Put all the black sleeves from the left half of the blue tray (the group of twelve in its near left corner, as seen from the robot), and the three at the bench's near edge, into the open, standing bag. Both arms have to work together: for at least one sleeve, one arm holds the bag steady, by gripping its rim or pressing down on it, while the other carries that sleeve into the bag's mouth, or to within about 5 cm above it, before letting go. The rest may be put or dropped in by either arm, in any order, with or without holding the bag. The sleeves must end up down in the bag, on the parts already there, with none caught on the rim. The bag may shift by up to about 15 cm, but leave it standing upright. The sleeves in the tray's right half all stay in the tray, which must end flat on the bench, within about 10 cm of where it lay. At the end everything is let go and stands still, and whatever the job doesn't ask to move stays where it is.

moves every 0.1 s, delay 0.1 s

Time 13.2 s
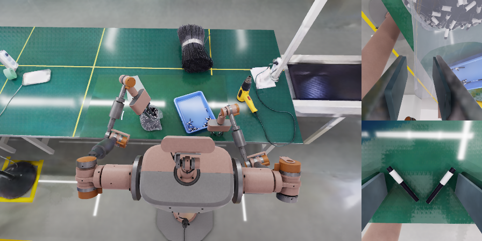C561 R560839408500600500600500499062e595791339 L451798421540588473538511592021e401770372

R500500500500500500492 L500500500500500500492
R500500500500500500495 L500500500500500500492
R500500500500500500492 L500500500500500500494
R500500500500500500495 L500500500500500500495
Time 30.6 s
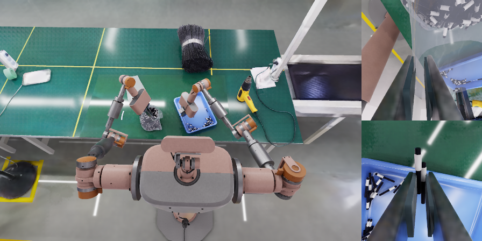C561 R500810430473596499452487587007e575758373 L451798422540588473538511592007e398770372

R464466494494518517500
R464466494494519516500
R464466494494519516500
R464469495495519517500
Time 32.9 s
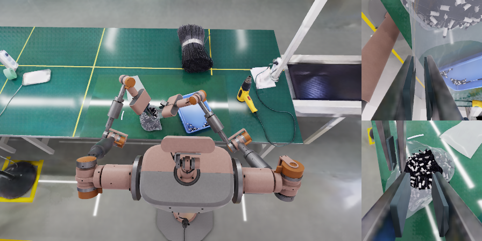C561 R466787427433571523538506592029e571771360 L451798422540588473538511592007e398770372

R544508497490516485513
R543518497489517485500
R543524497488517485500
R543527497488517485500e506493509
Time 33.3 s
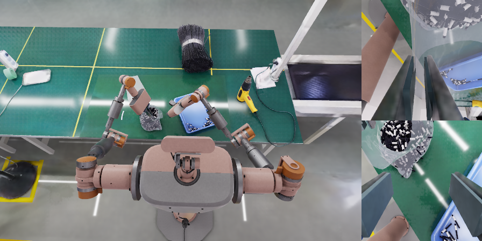C561 R482790425453585524560511579053e575768365 L451798422540588473538511592007e398770372

R542527497488518485500e505493509
R543527498488517485500
R543527497487517485500
R543527497487518485500
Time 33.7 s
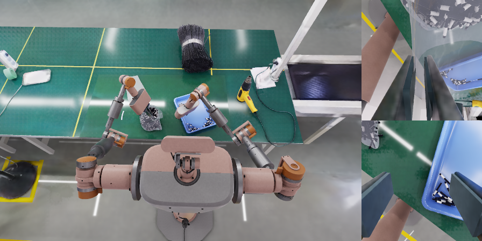C561 R503803422481597513583509555053e576766367 L451798422540588473538511592007e398770372

R534534497490515488500
R525540498492511490500
R513539498494506494500
R503534499497503498500
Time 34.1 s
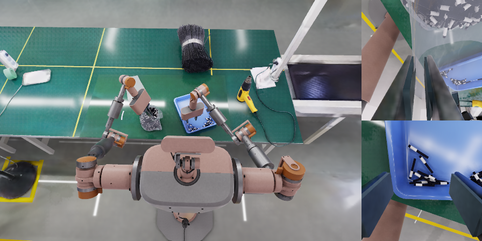C561 R516818422499600501593500536053e576765368 L451798422540588473538511592007e398770372

R500519499
R501505498
R500500499
hold
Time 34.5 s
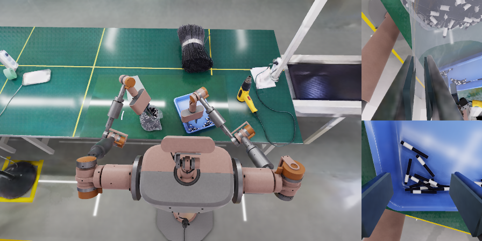C561 R517825421500600499594500534053e575766366 L451798422540588473538511592007e398770372

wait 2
R500501501501496501495
R499501501502492502495
R499502501502488503492
R499503501502485503492
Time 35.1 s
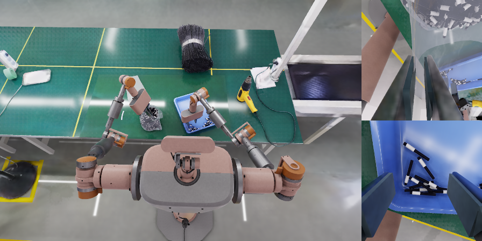C561 R516825421498600501591501542047e577767366 L451798422540588473538511592007e398770372

R499504502503485504492
R499503502503484504492
R500503502502484504492
R499503502502484504492
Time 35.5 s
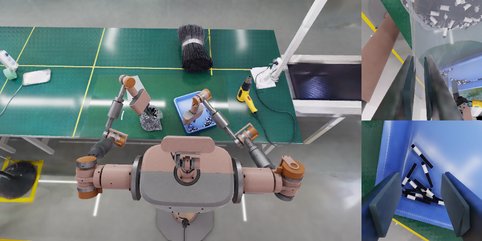C561 R516826422493600504579503561036e580769365 L451798422540588473538511592007e398770372

R500504502503484504494
R500504501503484505500e516503502
R499503501503484505500e516502503
R500503502503484504500
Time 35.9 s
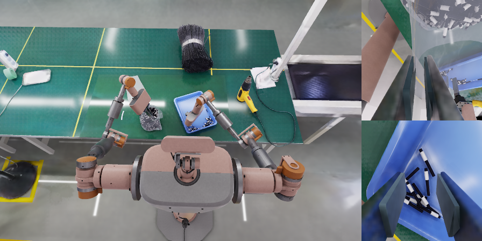C561 R515827423484599505558505581028e587771365 L451798422540588473538511592007e398770372

R500503502502484504500
R500504502502484504500
R499503502503484504500
R499503501503484504500
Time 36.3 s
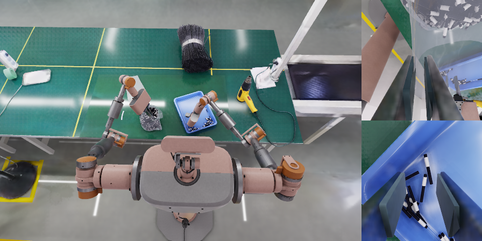C561 R514828424477597504538505592028e591772366 L451798422540588473538511592007e398770372

R500504501502484504500
R500504501502484504500
R500503501502485504500
R499503502502485504500
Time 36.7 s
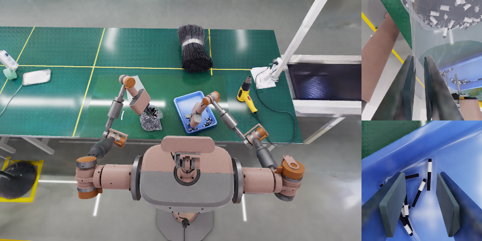C561 R513830424470595501510502600028e594772366 L451798422540588473538511592007e398770372

R499511502502490503500
R500518502501496501500
R500516500
R500512499
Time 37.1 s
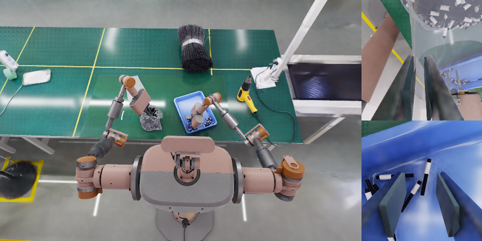C561 R514835425467594500497499600028e595772366 L451798422540588473538511592007e398770372

R500508499
R500505500
R500502500500500500495
R500501500500500500495
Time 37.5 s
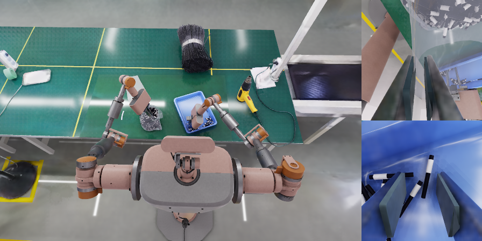C561 R514837425467594499497500600028e595773365 L451798422540588473538511592007e398770372

R499501501500500501492
R500501501500500500492
R500501500500500500492
R500501500500500500492
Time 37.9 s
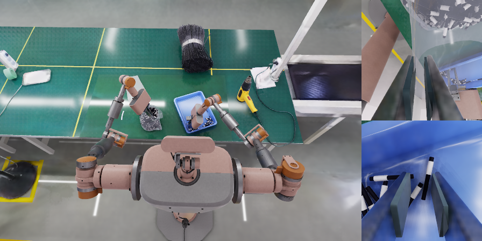C561 R513837425466594499497500600017e594773365 L451798422540588473538511592007e398770372

R501501500500500500493
R500501500500500500495
R500500500500500500495
R500500499500500500495
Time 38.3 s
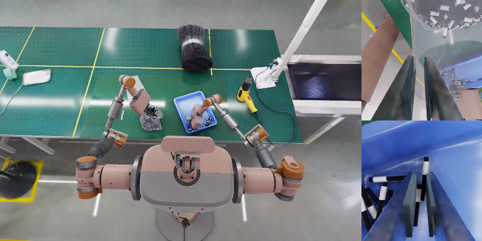C561 R513837425466594499497500600007e594773365 L451798422540588473538511592007e398770372

R501501499500500500495
R500500500500500500495
R500500500500500500495
R500494500500500500506
R500487500
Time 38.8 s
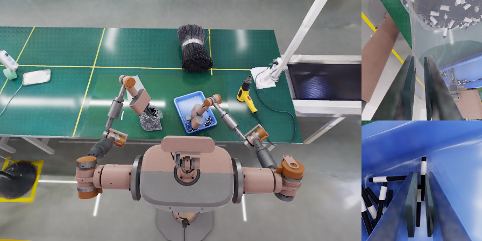C561 R513837425466594499497500600006e595773365 L451798422540588473538511592007e398770372

R500475500
R499466501
R499472502
R499481501
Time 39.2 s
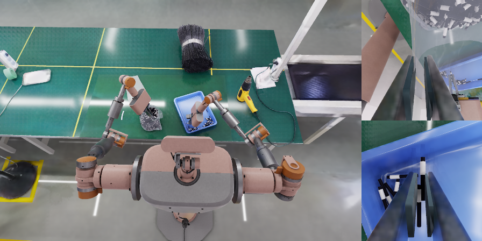C561 R513828424467594499496500600006e595771367 L451798422540588473538511592007e398770372

R500490500
R500496501
Re496502498
Re496502498
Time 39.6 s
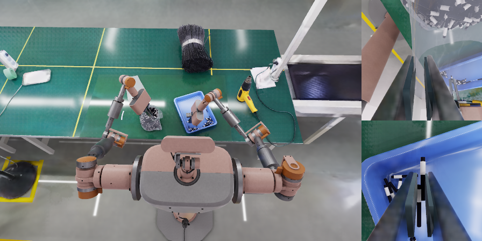C561 R513825424467594499496500600006e596770368 L451798422540588473538511592007e398770372

hold
hold
hold
hold
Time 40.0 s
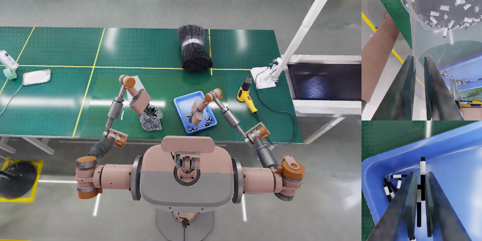C561 R514824425467594499497500600007e595770368 L451798422540588473538511592007e398770372

hold
R491491500500504503500
R481482500499507505500
R469471499499510509500
R462464499499513511500
R459461499500514512500
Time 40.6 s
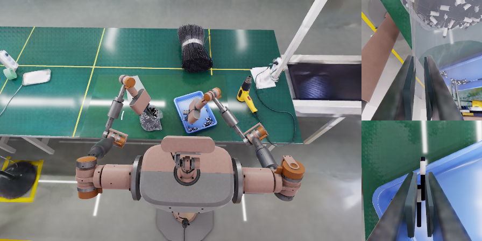C561 R504816425458591503510501599007e592770367 L451798422540588473538511592007e398770372

R458461499500514512500
R459461499499514512500
R459461499499514512500
R459462499500514512500
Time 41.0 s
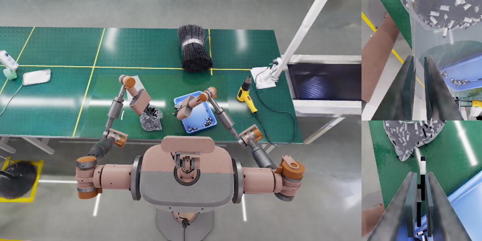C561 R487799425445582513532506595007e584771365 L451798422540588473538511592007e398770372

R458461499500514512500
R454474503499515513500e482498495
R450486506499516514500e482500492
R462504507500512510500
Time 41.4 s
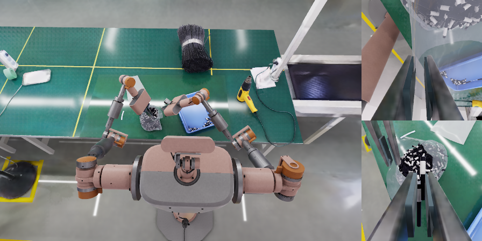C561 R468786427434570528552516584007e576771362 L451798422540588473538511592007e398770372

R472515508500508507500
R485512503500504503514
R497505500500501500512e503498504
Re505497506
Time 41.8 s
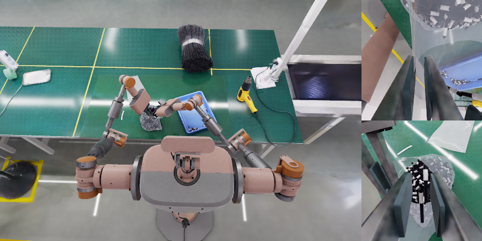C561 R459790430432565535559520578018e571772358 L451798422540588473538511592007e398770372

hold
hold
hold
hold
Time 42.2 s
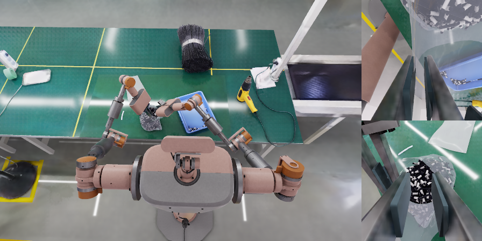C561 R459790430432565534559520578019e572772360 L451798422540588473538511592007e398770372

hold
hold
hold
hold
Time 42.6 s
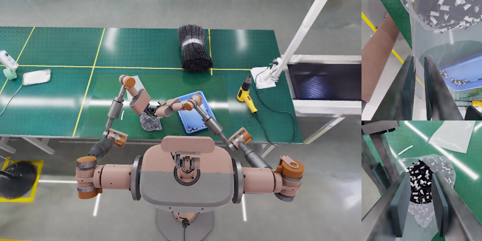C561 R459790430432565534559520578019e572772360 L451798422540588473538511592007e398770372

hold
R509493496497503498500
R518485493494506495500
R529487492492509491507
R539492491489512488507e507484519
R541506493487513486500e507485518
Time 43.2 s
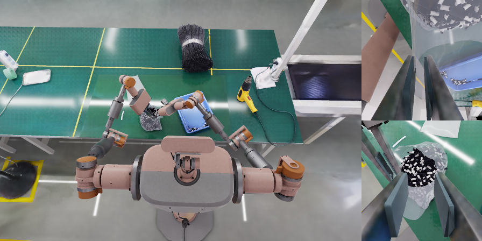C561 R468786426443575533570523568024e572769362 L451798422540588473538511592007e398770372

R542518497488513485500
R542526497487514486500
R542529498486514486500
R542530498486514486500
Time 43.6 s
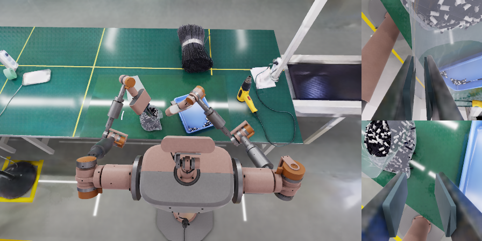C561 R484792423463589527584520550025e574765367 L451798422540588473538511592007e398770372

R542529498486514486500
R542529497486514486500
R542530497486514486500
R531536498489511489500
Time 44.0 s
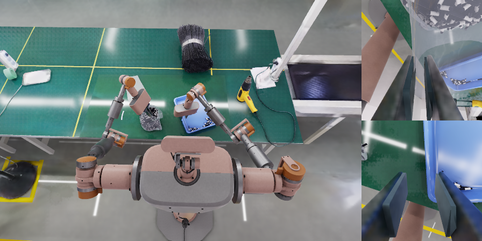C561 R505807422489599510597508524025e574763369 L451798422540588473538511592007e398770372

R521541499492508492500
R510537499496505496500
R503532499498502498500
R500517499
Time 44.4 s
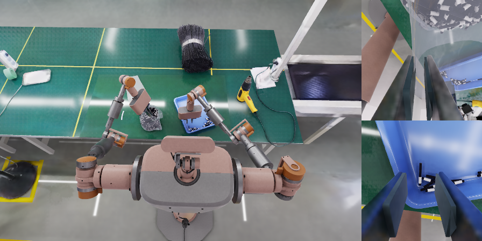C561 R513820422499600501599501513025e573763368 L451798422540588473538511592007e398770372

R500505499
hold
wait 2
R500505501500500500495
R500511501500500500495
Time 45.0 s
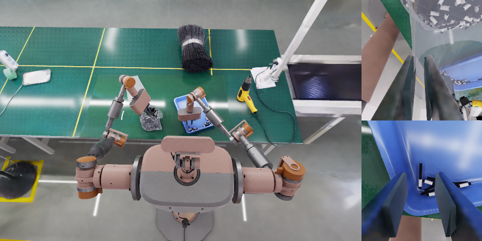C561 R512825421500600500599500513024e572764367 L451798422540588473538511592007e398770372

R500513501500500499492
R500513501500500499492
R499513500500500500495
R500513500
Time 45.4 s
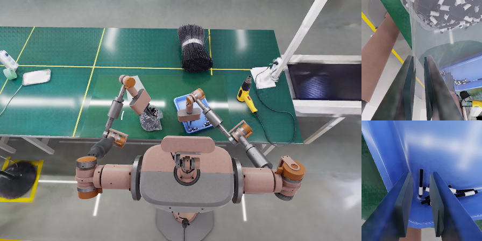C561 R512830422500600500599500513014e572764367 L451798422540588473538511592007e398770372

R500513500
R500513500
R500513499
R500512500
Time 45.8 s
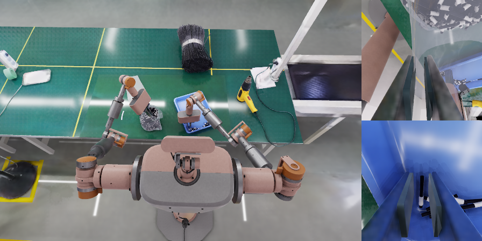C561 R512835422500600500599500513013e571765366 L451798422540588473538511592007e398770372

R500508500
R500505499
R500502499500500500495
R500501499500500500495
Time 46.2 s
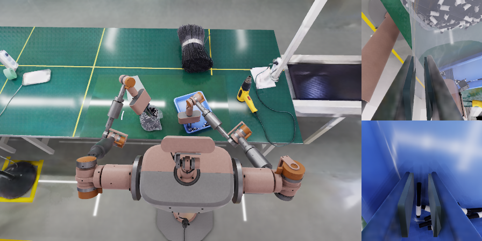C561 R513838423501600501599499513013e571766365 L451798422540588473538511592007e398770372

R500501500500500500495
R500501500500500500495
hold
hold
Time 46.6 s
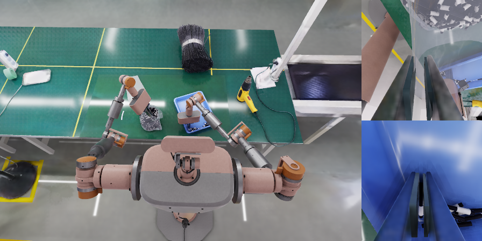C561 R512838422500600501599500513003e571766365 L451798422540588473538511592007e398770372

hold
R500494500500500500506
R500487499
R500475500
R499467501e505491511
R499472502e504491510
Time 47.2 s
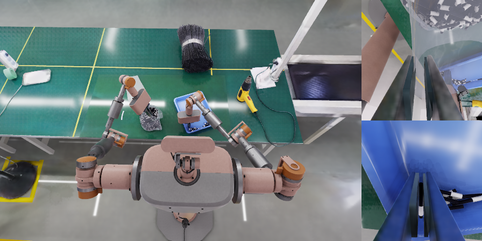C561 R512832421501600500599499514003e571765366 L451798422540588473538511592007e398770372

R500481502
R500491501
R500497501
hold
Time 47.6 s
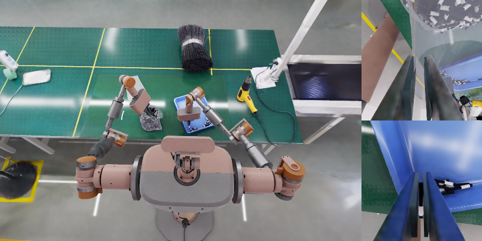C561 R512825421500600500599500514003e573763368 L451798422540588473538511592007e398770372

hold
R490490502503497503500
R481480503507493506500
R470470503510489510500
R463463503512487513500
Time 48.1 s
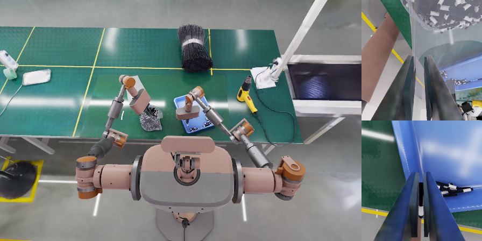C561 R507819423494600507598504521003e573763368 L451798422540588473538511592007e398770372

R460460503513487514500
R460459504514486514500
R459458504514486513500
R460459503514487513500
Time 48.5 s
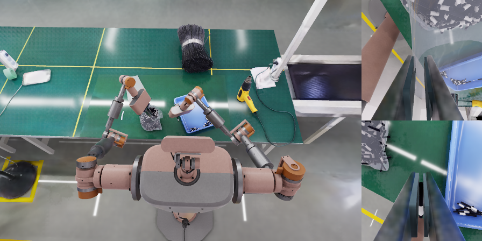C561 R489803425472593523589516542003e574765368 L451798422540588473538511592007e398770372

R459459503513486514500
R459459503513486514500
R457473507514486514500
R454486509515485515500
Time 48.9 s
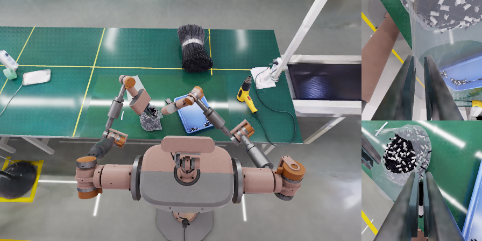C561 R472786428449579533574521564003e574765367 L451798422540588473538511592007e398770372

R464504509511488512500
R474516509507492509500
R487513506503497504516
R497505501500500501516e503498503
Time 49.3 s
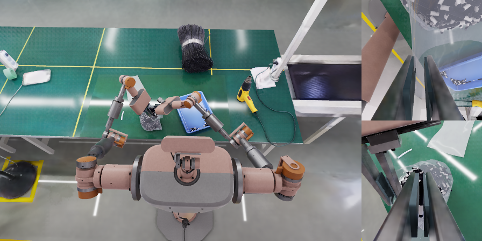C561 R458788432433565535559519578009e574768364 L451798422540588473538511592007e398770372

Re503497504
hold
hold
hold
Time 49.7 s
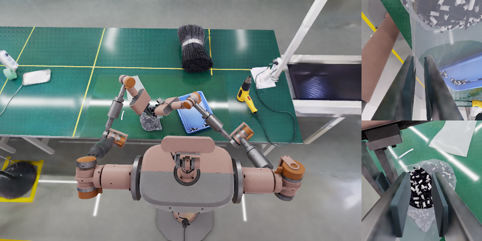C561 R457788431432564535558520579019e574768365 L451798422540588473538511592007e398770372

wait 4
R509493496499502498500
R518485492497504496500
R532486490496506494540
R544490489495508493540
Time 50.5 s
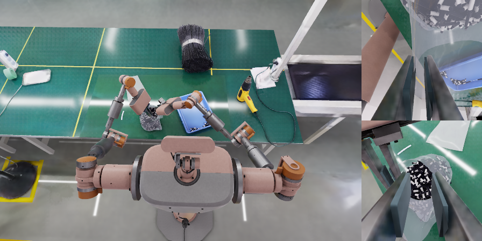C561 R461786429435567535562520576019e576767366 L451798422540588473538511592007e398770372

R549504491495508492538
R548516494495508492519
R548523495495509492500
R548524494495509493500
